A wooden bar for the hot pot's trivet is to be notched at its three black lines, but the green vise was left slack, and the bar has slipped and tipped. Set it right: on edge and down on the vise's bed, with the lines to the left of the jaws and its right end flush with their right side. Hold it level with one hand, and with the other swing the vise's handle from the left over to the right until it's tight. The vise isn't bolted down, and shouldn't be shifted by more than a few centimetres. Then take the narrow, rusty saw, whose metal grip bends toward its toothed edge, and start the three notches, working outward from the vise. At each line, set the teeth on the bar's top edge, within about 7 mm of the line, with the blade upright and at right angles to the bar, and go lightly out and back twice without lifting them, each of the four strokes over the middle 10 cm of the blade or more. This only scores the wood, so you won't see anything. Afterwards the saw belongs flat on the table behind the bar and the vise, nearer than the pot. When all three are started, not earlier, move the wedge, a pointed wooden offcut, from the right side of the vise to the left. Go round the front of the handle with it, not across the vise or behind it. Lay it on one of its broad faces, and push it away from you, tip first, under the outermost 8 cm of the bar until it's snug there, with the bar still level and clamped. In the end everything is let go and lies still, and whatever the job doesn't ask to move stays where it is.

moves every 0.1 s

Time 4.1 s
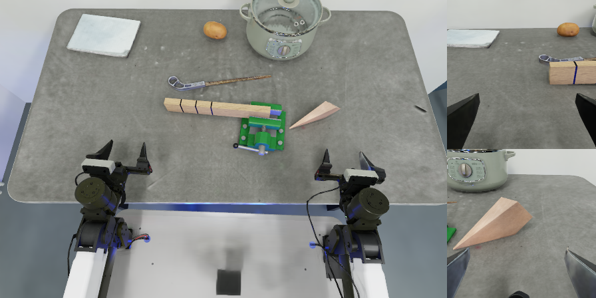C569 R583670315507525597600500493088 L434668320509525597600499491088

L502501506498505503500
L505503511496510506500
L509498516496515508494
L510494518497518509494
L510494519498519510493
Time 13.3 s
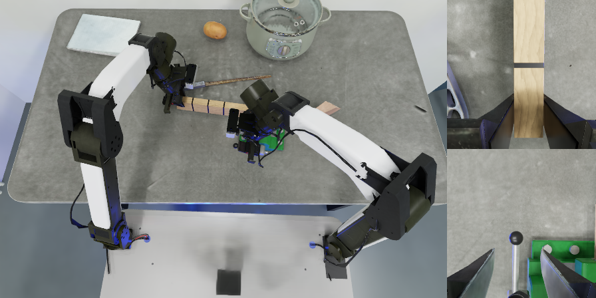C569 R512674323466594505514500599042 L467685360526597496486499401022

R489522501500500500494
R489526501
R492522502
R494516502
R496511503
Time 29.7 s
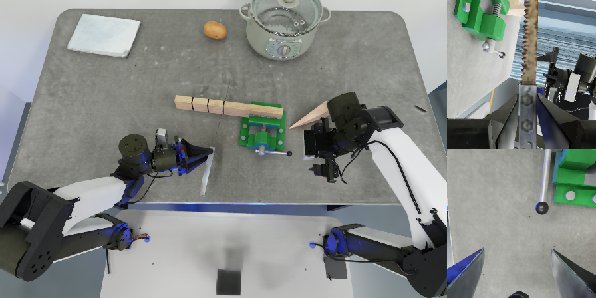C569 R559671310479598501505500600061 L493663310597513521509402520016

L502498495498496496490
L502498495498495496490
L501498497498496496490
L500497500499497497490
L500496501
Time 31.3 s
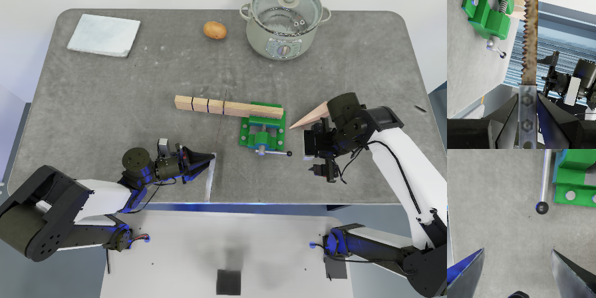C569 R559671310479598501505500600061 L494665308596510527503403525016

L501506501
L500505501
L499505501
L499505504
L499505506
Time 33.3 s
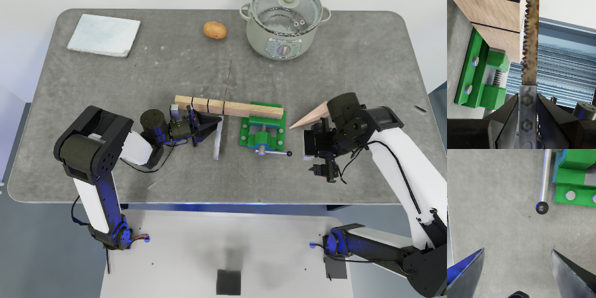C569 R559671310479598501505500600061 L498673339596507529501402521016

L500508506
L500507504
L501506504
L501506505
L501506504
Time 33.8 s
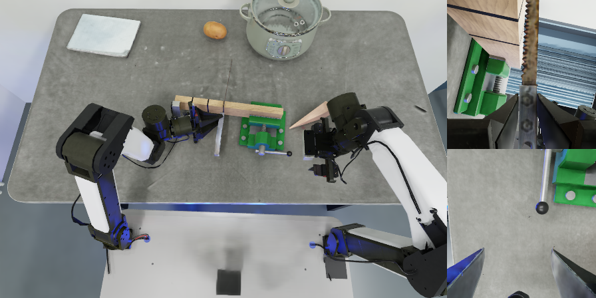C569 R559671310479598501505500600061 L499673342596508528501402521016

L500505502
L500505500
L500505499
L500505499
L499505499
L500505499
L500505499
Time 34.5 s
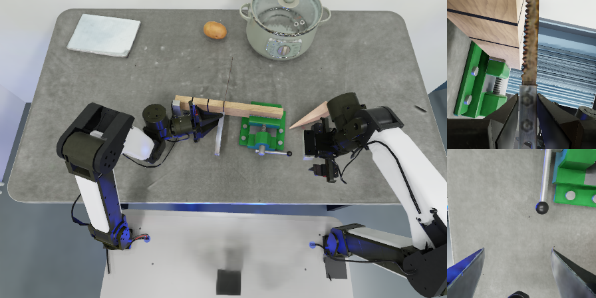C569 R559671310479598501505500600061 L499673343596508528502402521016

L500504499
L500504499
L499504499
L499503499
L500503499
L500503500
L500503500
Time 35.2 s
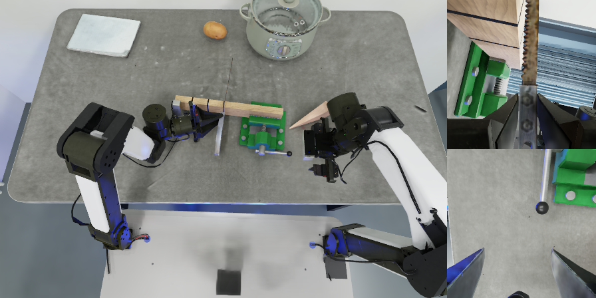C569 R559671310479598501505500600061 L499674343596508528502402521016

L500501496
L500499493
L499498484
L498497477
L499495468
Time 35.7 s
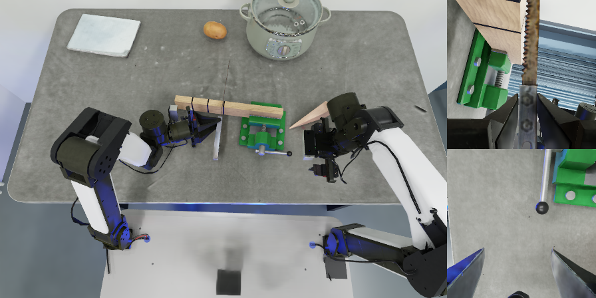C569 R559671310479598501505500600061 L497673337595509530502402521016

L499495463
L499493460
L499493459499502499490
L501495472499502499490
L501495476499502499490
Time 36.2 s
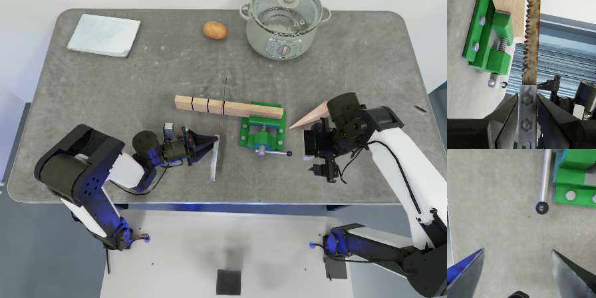C569 R559671310479598501505500600061 L496671322595509530502402521016

L500494475
L500494475
L500495485
L500496487
L500496487
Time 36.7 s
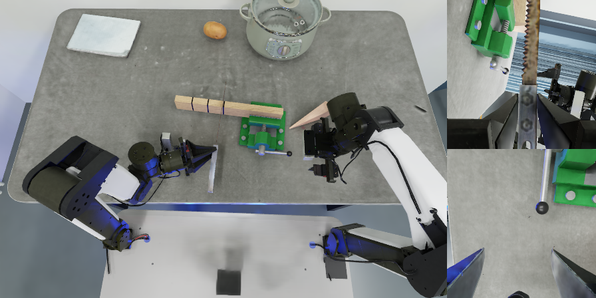C569 R559671310479598501505500600061 L495669314595509530503402521016

L501496487
L501496489
L501496489
L501496492
L500497492
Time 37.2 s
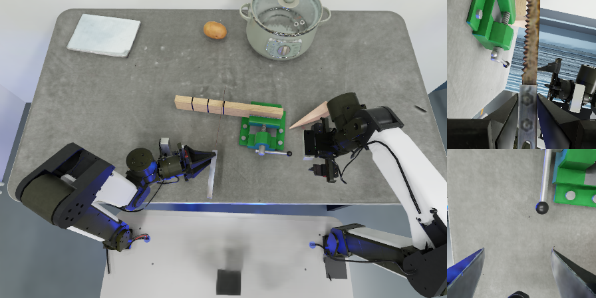C569 R559671310479598501505500600061 L494669310595509530503402521016

L500497491
L500497492
L501497495
L501497497
L501497497
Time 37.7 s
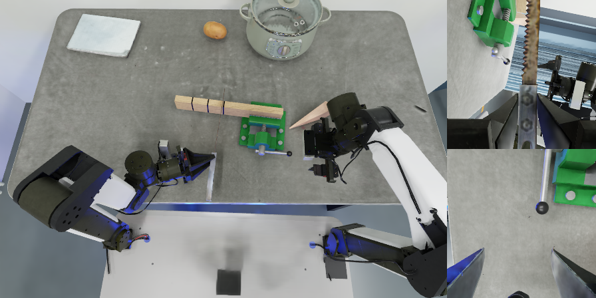C569 R559671310479598501505500600061 L494669309595509530503402521016

L501497497
L501497497
L501498498
L501498498
L501498498
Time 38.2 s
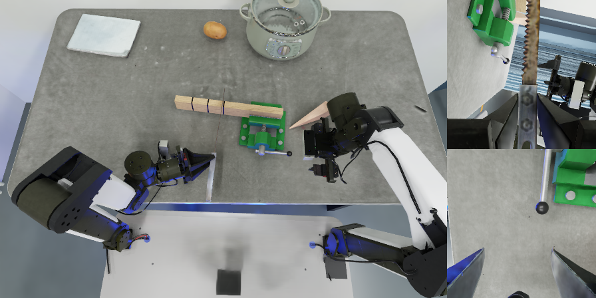C569 R559671310479598501505500600061 L494668309595509530502402522016

L501499498
L501499498
L501499498
hold
hold
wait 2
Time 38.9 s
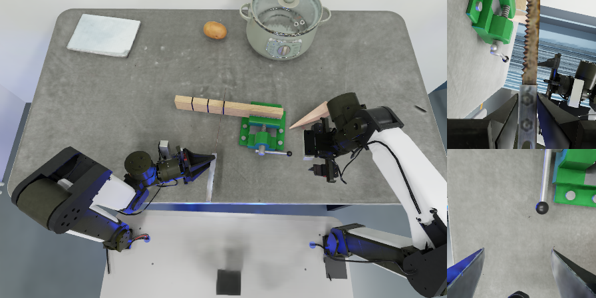C569 R559671310479598501505500600061 L494668308595508529502402522016

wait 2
L500501504
L500501508
L500502517
L500503525
L500505534
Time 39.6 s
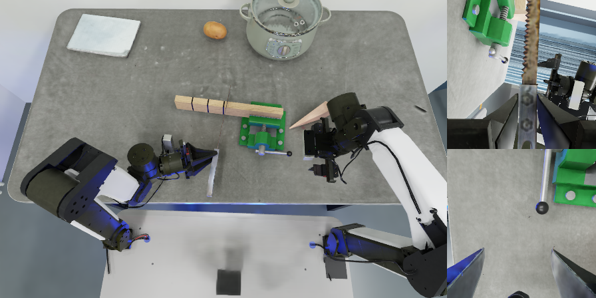C569 R559671310479598501505500600061 L496669313597508524502402522016

L500507540500496500490
L500508544500495500490
L500509545500495501490
L499507532500495501490
L498508531500495501490
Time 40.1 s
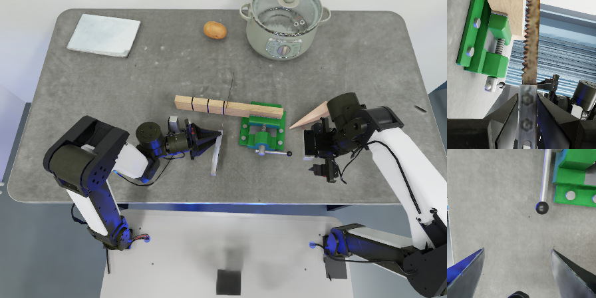C569 R559671310479598501505500600061 L498671327597507523501402521016

L499510538500495501490
L499510540499494502490
L498510535499494502490
L497508527499494502490
L497506521499494501490
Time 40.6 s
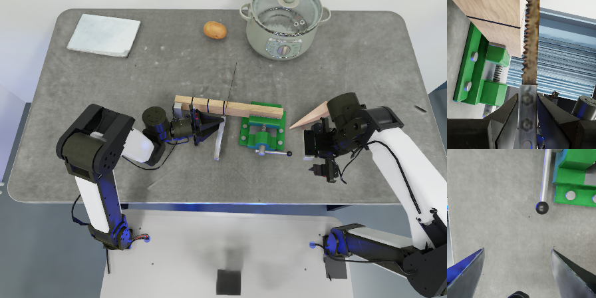C569 R559671310479598501505500600061 L500673339597507523502402521016

L497505512499494501490
L496503505500494502490
L495501495500494502490
L494501487500495501490
L494499478500496501490
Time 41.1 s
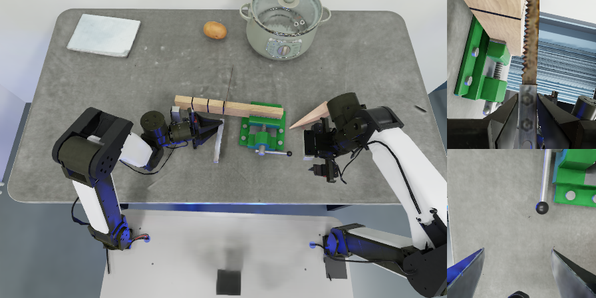C569 R559671310479598501505500600061 L499672335596507526501402521016

L495498472
L495498468
L494497468
L496499481
L496498482
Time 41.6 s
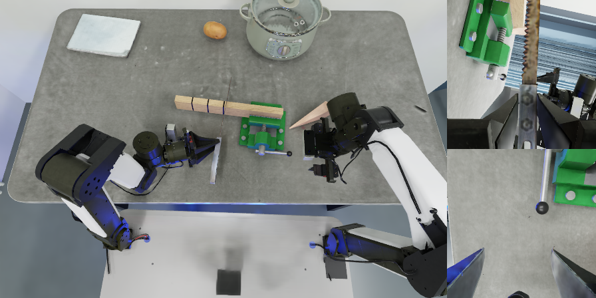C569 R559671310479598501505500600061 L497670321596507526502402521016

L495497476499497501490
L495497474
L495498480500497500490
L495498488500496500490
L495498494500496500490
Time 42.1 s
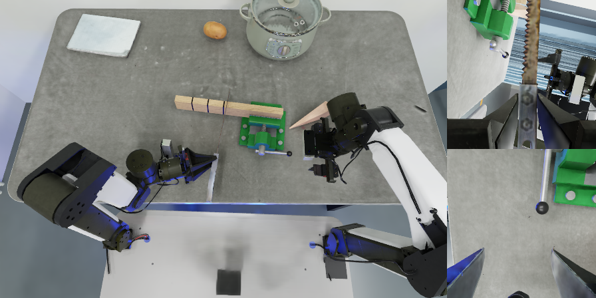C569 R559671310479598501505500600061 L495668308596508525502402522016

L496492501500496501490
L496485505500496501490
L496485507501496501490
L495486509502496500490
L486489510504497500490
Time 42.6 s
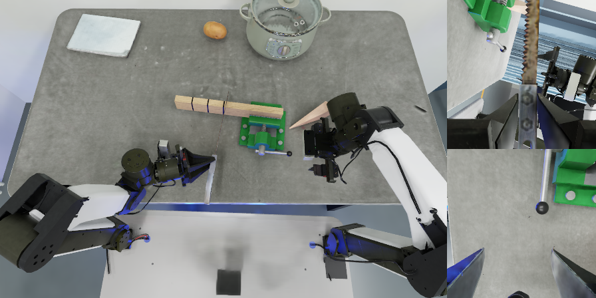C569 R559671310479598501505500600061 L494665306596510524503404527016

L479491511505497500490
L481493510506498500490
L484493508506498500490
L485494508506497500490
L487494509507497500490
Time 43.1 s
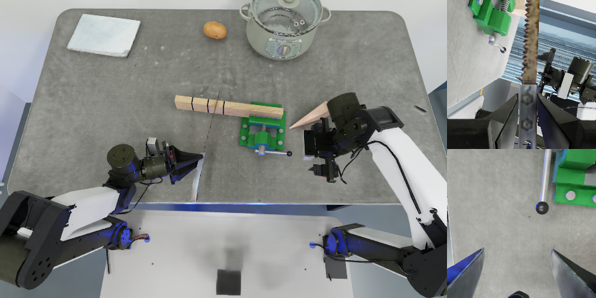C569 R559671310479598501505500600061 L486664307597510523503404529016

L489494509507497500490
L490494509507497500490
L490494509507497501490
L490494509507497501490
L491495510507496501490
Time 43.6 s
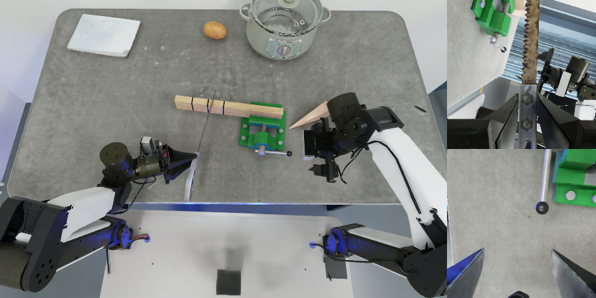C569 R559671310479598501505500600061 L482664307597509522503404529016

L494495510507496501490
L496494509507496501490
L497494509507496501490
L497494509507496501490
L497494509507496501490
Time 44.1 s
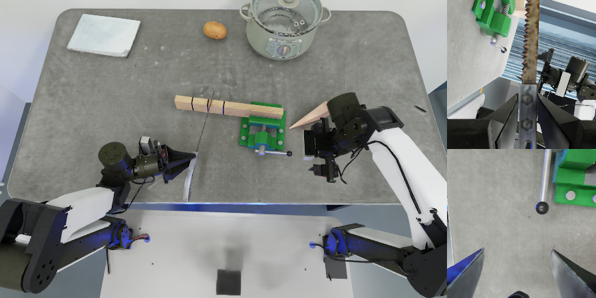C569 R559671310479598501505500600061 L481664307597509523503404528016

L497494509507496501490
L498495508506497501490
L499496506504498500490
L499497503503499500490
L499498502
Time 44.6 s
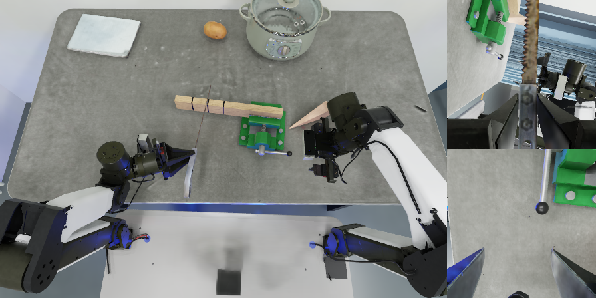C569 R559671310479598501505500600061 L481662309596509526502403523016

hold
hold
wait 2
L500507499
L500512498499500500490
L500511498
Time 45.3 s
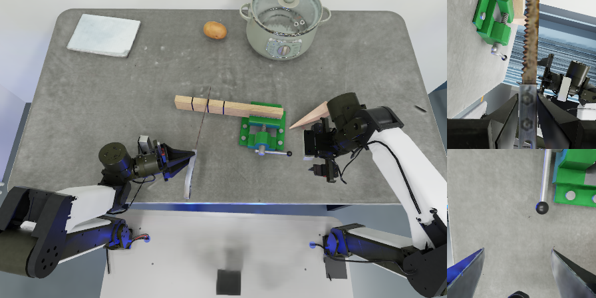C569 R559671310479598501505500600061 L481665309596509526503403525016

L500508499
L500506499
L500506499
L499505502
L499504505
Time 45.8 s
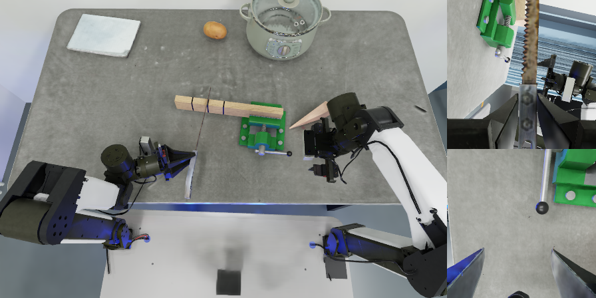C569 R559671310479598501505500600061 L481668310596508526502402522016

L501504514
L502505520
L503507527
L504508531
L504509533
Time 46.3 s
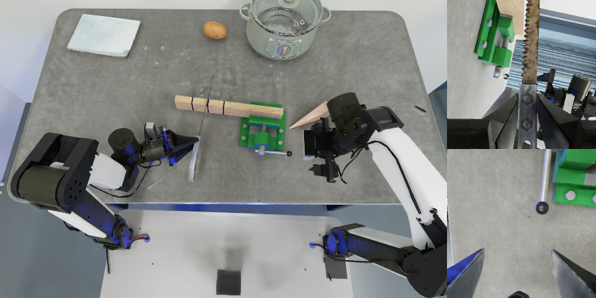C569 R559671310479598501505500600061 L483670323596508526502402521016

L504510534
L502508521497499500490
L503508521497500500490
L504509527497500500490
L504510529496500500490
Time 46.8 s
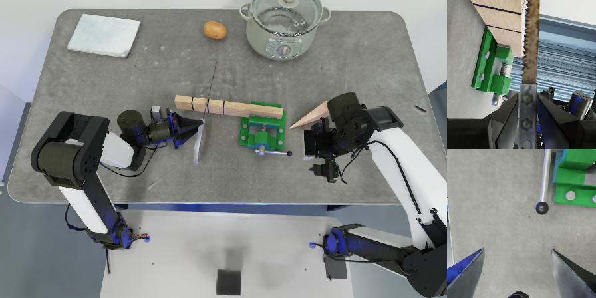C569 R559671310479598501505500600061 L485673337596508526502402521016

L503509524496500500490
L502507516496500500490
L502506510497499500490
L502504500497499500490
L501502494497499500490
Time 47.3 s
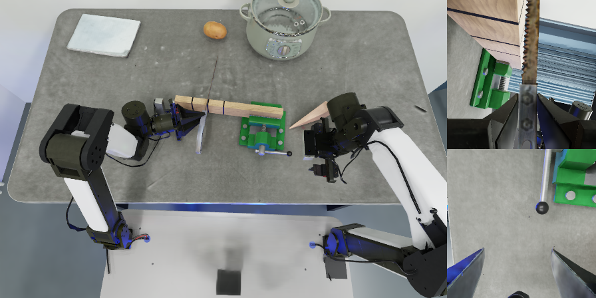C569 R559671310479598501505500600061 L486673343596508527502402521016

L499501484496500500490
L499500476496500500490
L498499468497501500490
L497499464497501500490
L497498461497501499490
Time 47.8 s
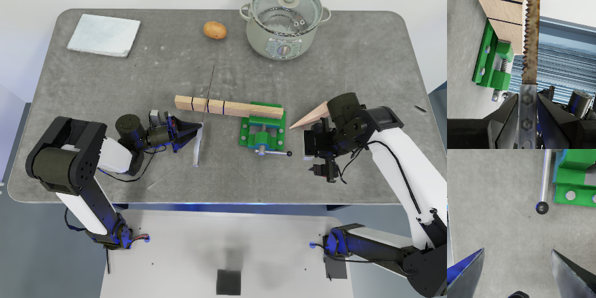C569 R559671310479598501505500600061 L484672333596509528502402521016

L497498460497501499490
L499499473497501499490
L499498474496501500490
L497497468496501500490
L497498467497501500490
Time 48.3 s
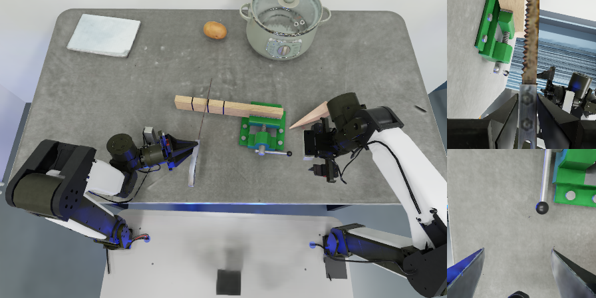C569 R559671310479598501505500600061 L482669317596508528502402522016

L497499471
L498500479
L498502486
L499503495
L500503501497501499490
